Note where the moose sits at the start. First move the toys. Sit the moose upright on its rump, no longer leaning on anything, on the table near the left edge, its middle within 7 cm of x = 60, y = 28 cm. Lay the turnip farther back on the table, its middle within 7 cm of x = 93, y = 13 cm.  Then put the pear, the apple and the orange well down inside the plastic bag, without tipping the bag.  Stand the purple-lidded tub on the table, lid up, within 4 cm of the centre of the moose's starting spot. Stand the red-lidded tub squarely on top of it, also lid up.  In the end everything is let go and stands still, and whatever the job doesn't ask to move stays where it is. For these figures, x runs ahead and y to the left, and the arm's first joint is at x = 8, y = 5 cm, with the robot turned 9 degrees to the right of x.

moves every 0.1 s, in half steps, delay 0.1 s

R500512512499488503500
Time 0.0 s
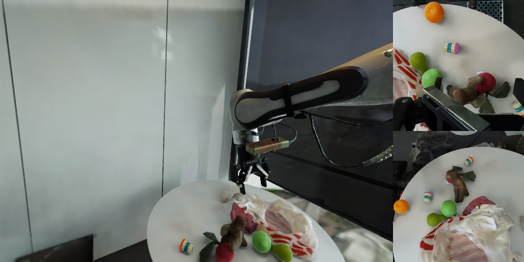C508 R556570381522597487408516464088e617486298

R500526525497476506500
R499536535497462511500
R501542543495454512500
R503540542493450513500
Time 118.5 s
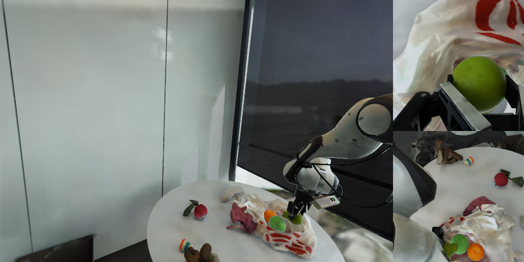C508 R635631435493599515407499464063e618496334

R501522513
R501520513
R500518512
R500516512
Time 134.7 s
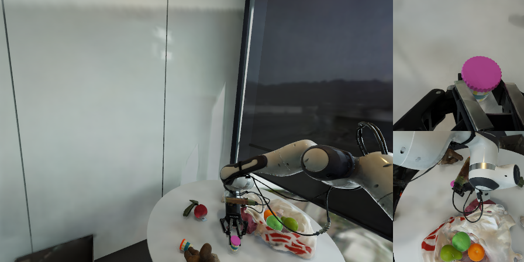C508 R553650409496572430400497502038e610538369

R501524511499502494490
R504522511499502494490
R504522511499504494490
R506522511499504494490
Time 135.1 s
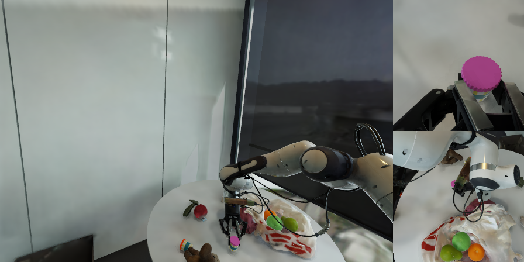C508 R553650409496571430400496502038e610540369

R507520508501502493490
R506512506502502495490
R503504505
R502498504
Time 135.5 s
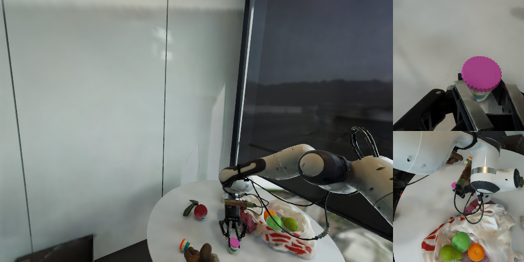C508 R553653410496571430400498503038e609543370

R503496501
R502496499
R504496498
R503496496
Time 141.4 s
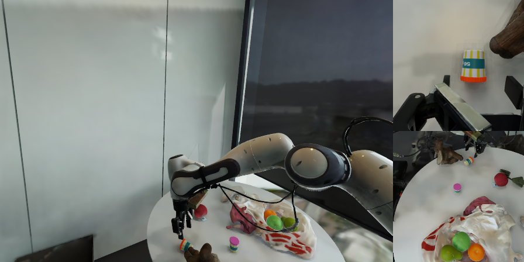C508 R497640410519598491458500409071e581535354

R501496497
R504498498
R504498498
R504498498
R504498498
R504498498
R504498498
R504498498
R504498498
R504498498
R504498498
R504498498
R511524494499502498500
R514546492
R518560492501504497500
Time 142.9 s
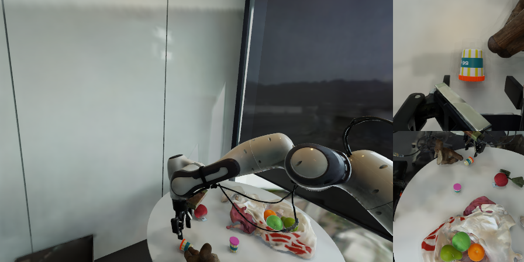C508 R498641409519598491459499409071e581536355

R514558497
R507556501503506501500
R504550503502506504500
R502544504502506504500
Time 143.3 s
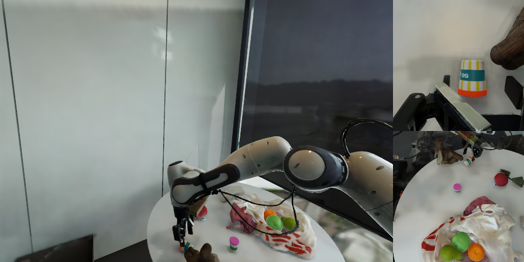C508 R500647408521597490458500409071e581537355

R500540504502504504500
R500536504502504504500
R500534504505504504500
R500532504505504504500
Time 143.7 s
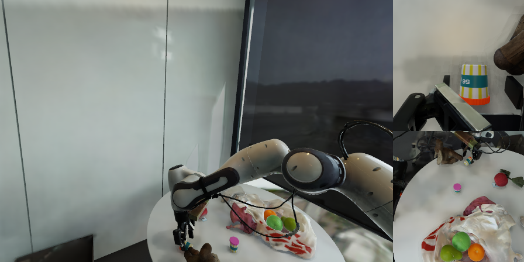C508 R501651408522597489457500410071e580539356

R499532503505504504500
R499528503502504504500
R498522505
R497518506502504504500
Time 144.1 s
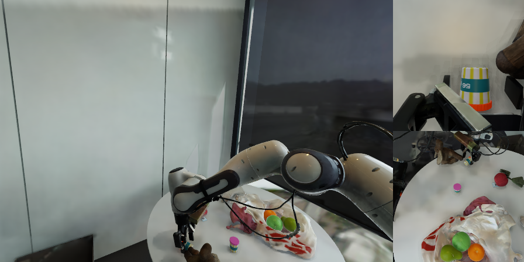C508 R502654407522597490457500410071e580539356

R495516507503504505500
R495514507503504505500
R495514507503504505500
R497512504
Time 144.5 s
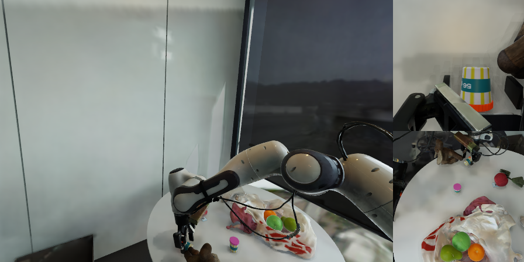C508 R501655408521597490456500410071e581539356

R498510501
R500504500
hold
hold
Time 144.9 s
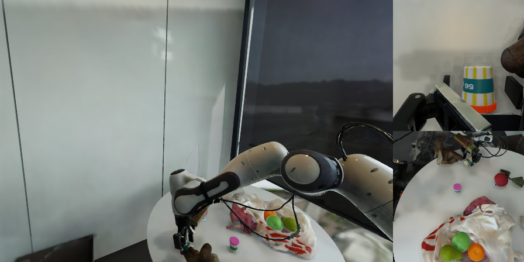C508 R501656408519598490455500411071e581540357

hold
hold
R500498500500500500460
R500498500500500500460
R500498500499500498460
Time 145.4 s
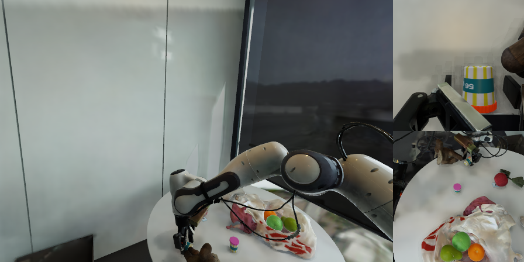C508 R501656408519598490455500411063e581540357

R500498500499500498460
R500498500499500498460
R500498500499500498461
R500498500499500498462
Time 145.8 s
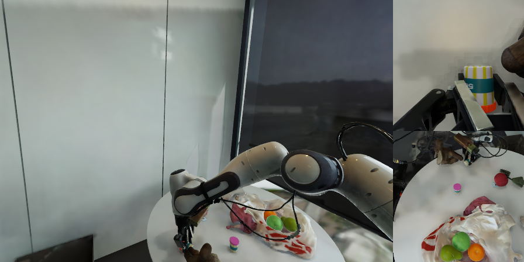C508 R501656408519598490455500411038e581540357

R500498500499500498462
hold
hold
hold
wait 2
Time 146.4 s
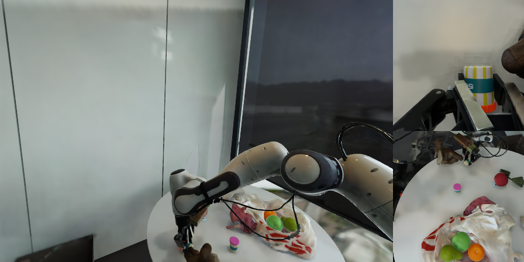C508 R501656408520598490455500411038e581540357

hold
hold
hold
hold
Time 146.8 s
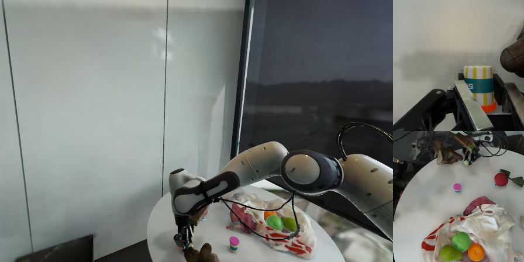C508 R501656408520597490455500411038e580540356

R500502500
R495468512501498502490
R491436525
R494396526501484502490
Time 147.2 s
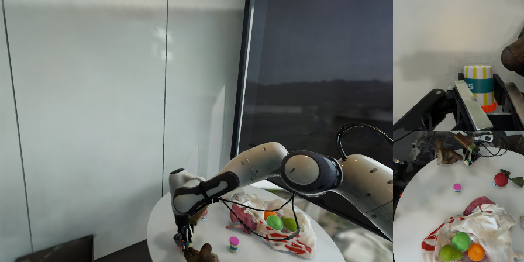C508 R501655409520598491455501411038e580540356

R499366519499470503490
R535370513499458503490
R570386512497452504490
R603426512498450501490
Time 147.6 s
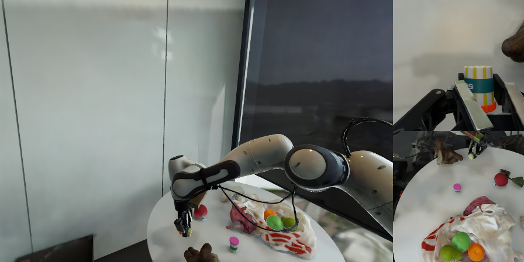C508 R500639414520598494466501406038e582535355

R622460511497450499490
R605484504500458500490
R597496502501458502490
R594498501504456503490
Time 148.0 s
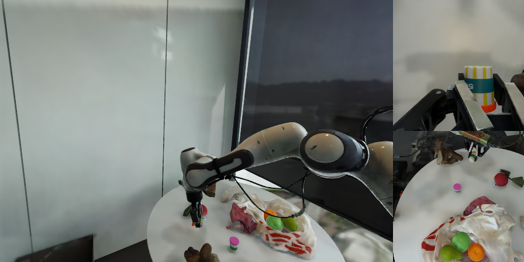C508 R514632418521598495485499401038e591525355

R581496499504460503490
R584510499505458502490
R582524500505456502490
R574530498504458503490
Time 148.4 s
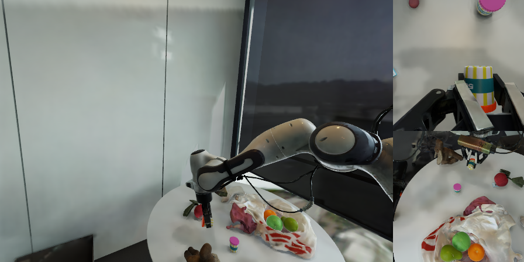C508 R527635421522597500505499400038e598520355

R555548493504462503490
R536556491504464503490
R521558488504468503490
R510556490504472503490
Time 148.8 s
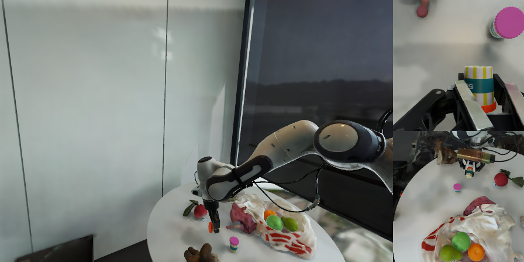C508 R534643422523597503520499402038e602520356

R505552493503478505490
R500544496503484505490
R498536496503486505490
R496528497503488505490
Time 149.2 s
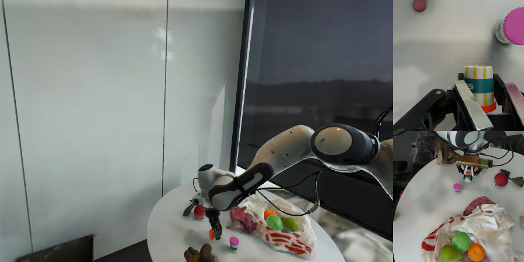C508 R535650421523597504525498403038e602522358

R496522497503490505490
R494520497503490505490
R494520497503490505490
R492520498503490505490
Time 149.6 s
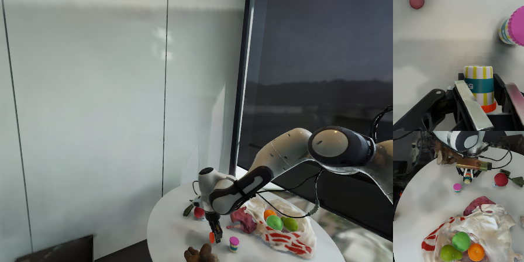C508 R535654421523597504526498403038e601524359

R493516499503490505490
R493510499503492505490
R493506499505492504490
R491502500505492504490
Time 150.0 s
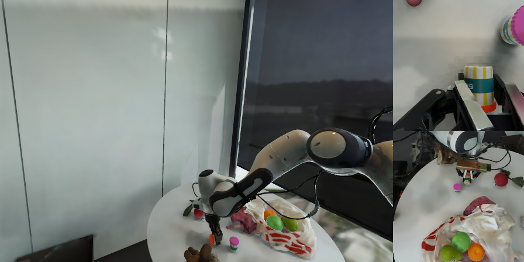C508 R536655421523597504526498404038e601525360

R491500500505492504490
R491500500503492505490
R496502497502494504490
R500502496
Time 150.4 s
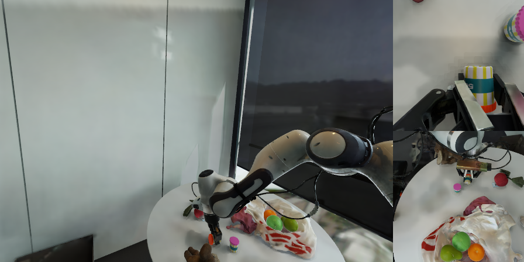C508 R534656421521597506529500404038e601525359

R503500496
R504498498
R504496498
R504496498
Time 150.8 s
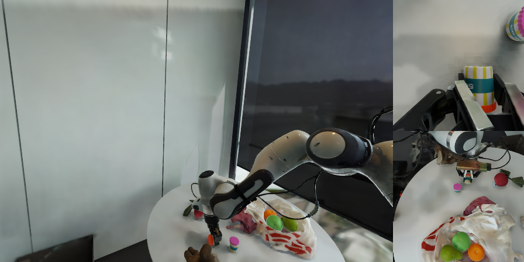C508 R534656421521598506530500405038e601525359

R504496498
R504496498
R504496498
R504496500
R503496501
R503496501
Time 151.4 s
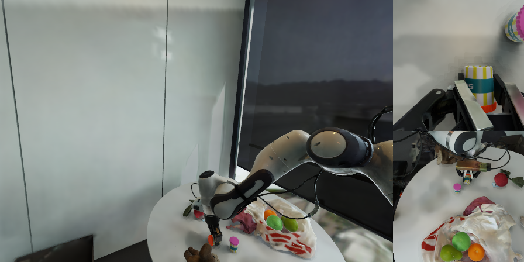C508 R534656421521598507530500405038e601524359

hold
hold
hold
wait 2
R497500499500500500534
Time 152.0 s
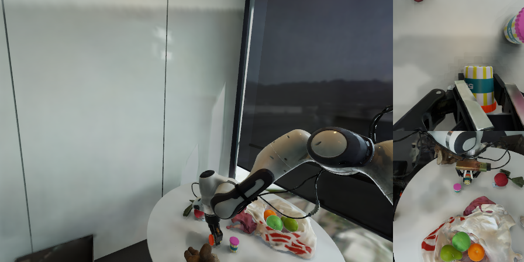C508 R535656421521598507530500405038e601524359

R497500499500500500534
R497500499500500500534
R497500499500500500526
R497502499500500500516
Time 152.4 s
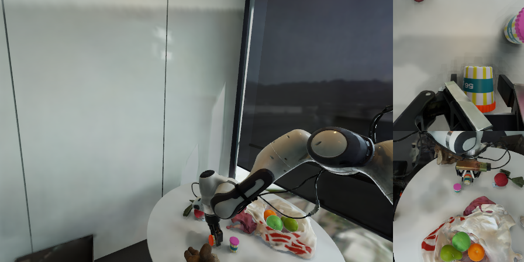C508 R535655421521598507530500405060e601524359

R497502499500500500507
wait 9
R500502500503500489500
R500502500507500476500
R503502501511502462500
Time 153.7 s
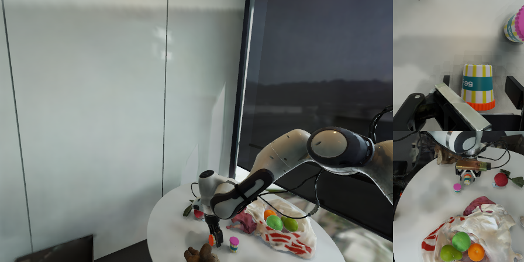C508 R534655420522597507531500405072e600524359

R501500506515504453500
R497502511518504449500
R497506515519504446500
R498508517519504446500
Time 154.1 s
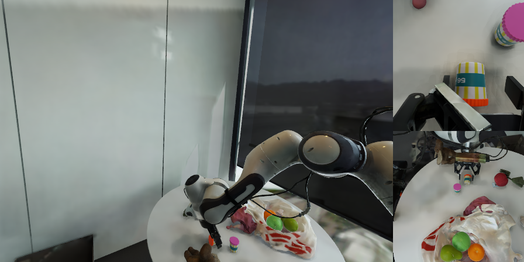C508 R535654419545588515532499405072e589528355

R499512519519506446500
R499512519517506452500
R499512519515506457500
R501512518511506471500
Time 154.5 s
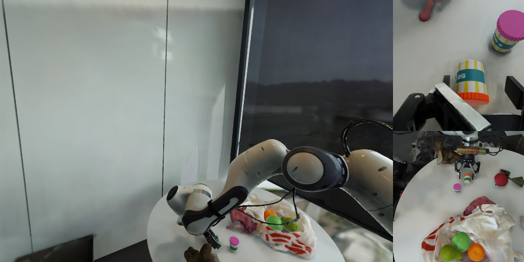C508 R535654419565573522533499406072e578537353

R502510517508506482500
R506508515506506490500
R508504514503506494500
R508502510503506494500
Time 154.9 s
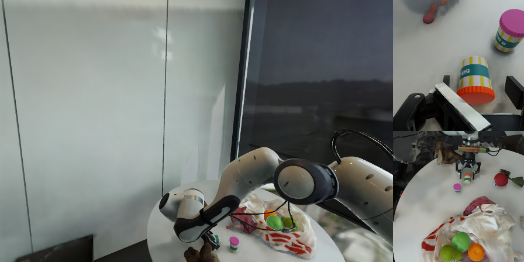C508 R534655420568569523533499406072e573542352

R508502507502506495500
R505504504503504496500
R501506502
hold
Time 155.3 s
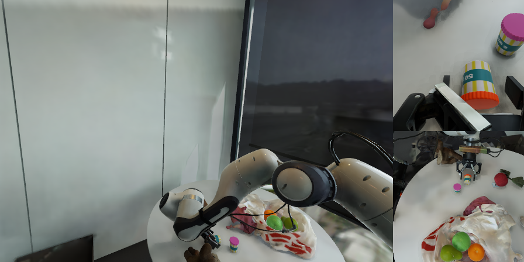C508 R535655421570568523531500405072e573544352

hold
hold
hold
R503496501
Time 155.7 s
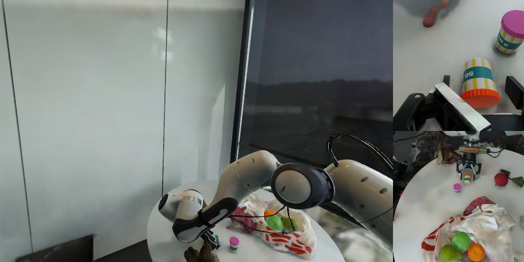C508 R535656421570567523530500405072e572545352

hold
hold
hold
hold
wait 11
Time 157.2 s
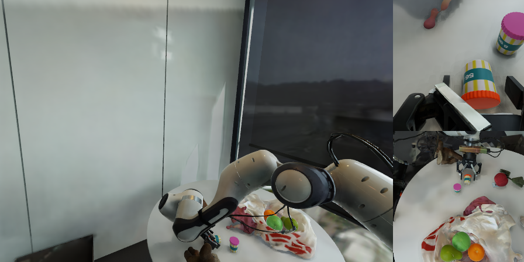C508 R535655421571567523531500405072e572545352

hold
hold
hold
hold
R497502499500500500460
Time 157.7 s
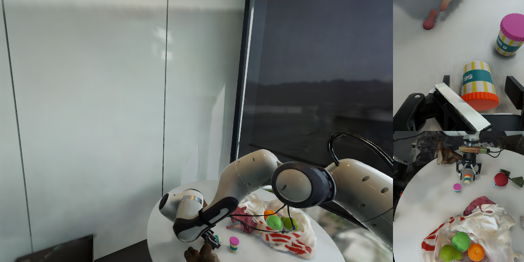C508 R535655421571567523531500405072e573544352

R497502499500500500460
R497502499500500500460
R497502499500500500460
R497502499500500500460
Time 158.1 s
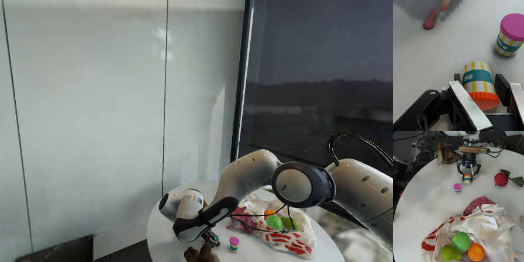C508 R535655421571567523531500405042e573544352

R497502499500500500460
R497502499500500500460
R497502499500500500460
hold
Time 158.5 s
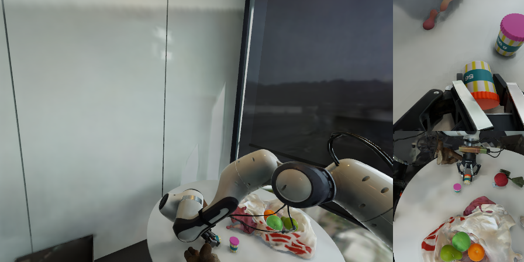C508 R535655421571567523531500405042e573544352

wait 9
R498478501494500501490
R498452501490498503490
R500442500476492506490
R501434497460486510490
R508438493449482512490
R513444491444478515490
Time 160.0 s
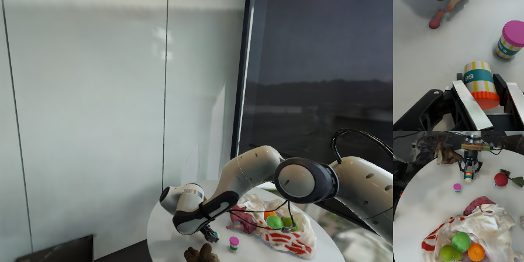C508 R533650422568571520535493407042e575541353

R517452486444476515490
R518458483443474517490
R516460480446472518490
R516462480447472520490
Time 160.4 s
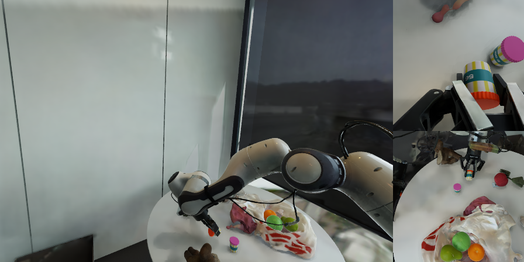C508 R534645422560579507546473416042e581537356

R516462480448470522490
R517464481449470523490
R519466480450468525490
R521466480451468527490
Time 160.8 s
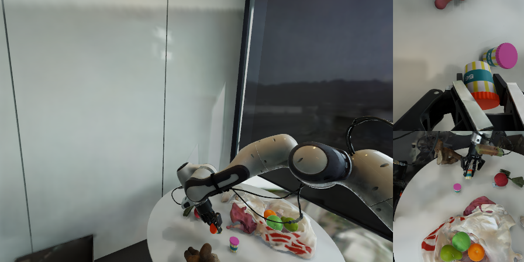C508 R536642421552585495560459431042e588535359

R522468479452468529490
R522468479453468530490
R524470478455466529490
R524470478456466531490
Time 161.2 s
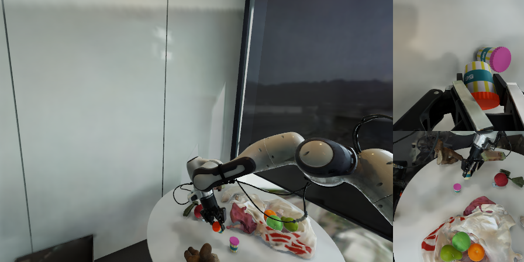C508 R538640420542589482574455450042e595533362

R526472477457466533490
R526474477457466533490
R528476476457468535490
R525478475457468537490
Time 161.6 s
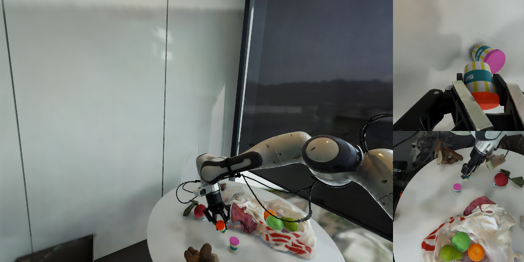C508 R541638419532590470587459471042e602533364

R525482475458468539490
R523486476459468541490
R525488475460468543490
R525488475461468544490
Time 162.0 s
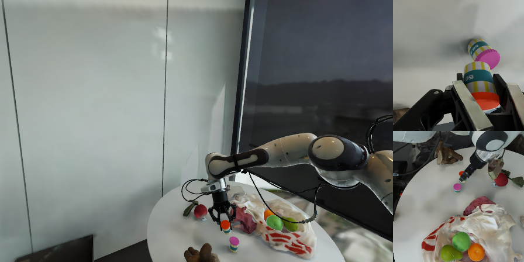C508 R546637417521588457596473493042e611534367

R528488476463470545490
R529488475463470545490
R528492476472478536490
R524494478479484528490
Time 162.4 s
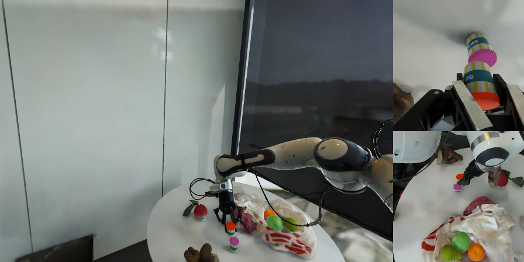C508 R551638415512583446599492509042e617537370

R521494480486490519490
R511488483490492515490
R506490485492494511490
R500494488494494510490
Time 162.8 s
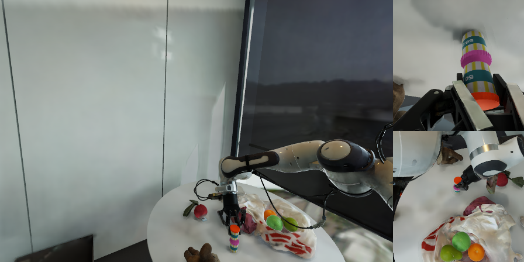C508 R554640413509581443599497511042e621539371

R500498488496496509490
R502502492496496509490
R502502495496496509490
R502500499498496508490
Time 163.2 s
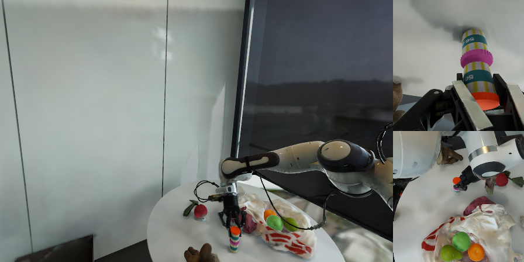C508 R554641411510580441599497512042e621539371

R501496502499496510490
R500494504500496509490
R500492504500498509490
R502492504500498509490
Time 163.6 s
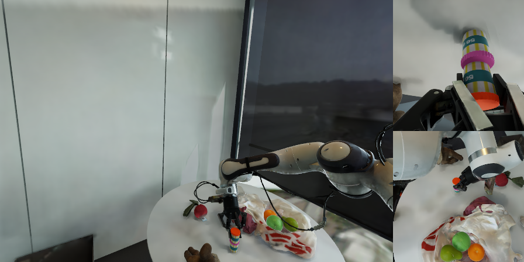C508 R554642411509580441599497512042e622540371

R501490502499498507490
R499490498
R498490496
R498494496
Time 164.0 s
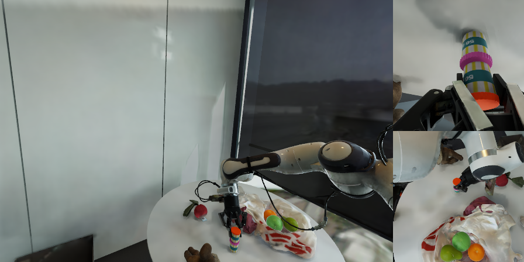C508 R554641412507580441599501513042e623539371

R501496497
R502496499
R502496499
R503496501
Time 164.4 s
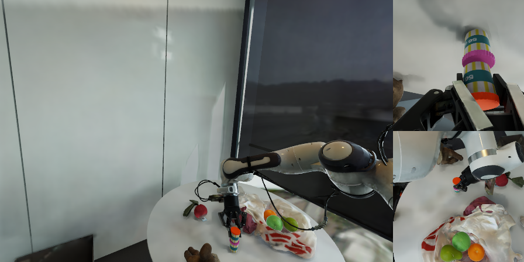C508 R554641412507580441599501513042e623539371

hold
hold
hold
hold
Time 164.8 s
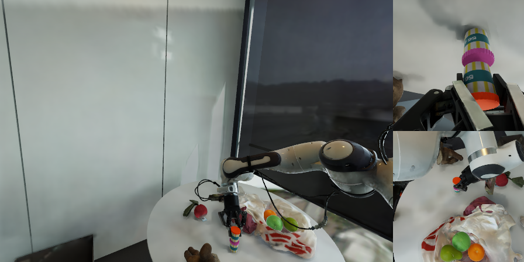C508 R554640412507580441599501514042e623539371

hold
R502506504
R501508506
R501510506
R499514507
R498512505
R496510505
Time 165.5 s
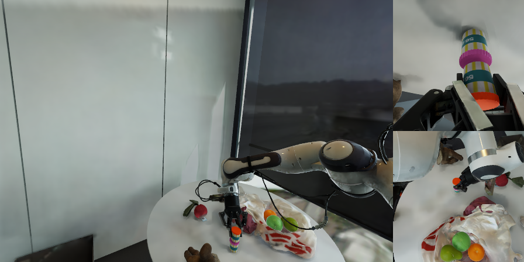C508 R555641412507580441599501513042e623539371

R496510505
R496508505
R496508505
R495508503
R495508503
R495506503
R496506505
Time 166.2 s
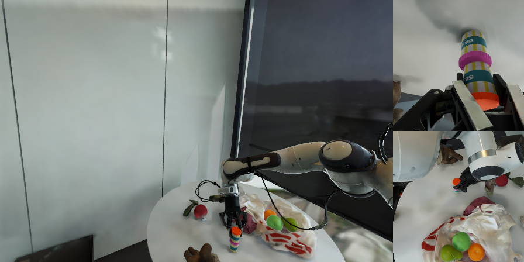C508 R555642412507581441599501513042e623539371

R497504506
R498502505
R500502504
R500500500
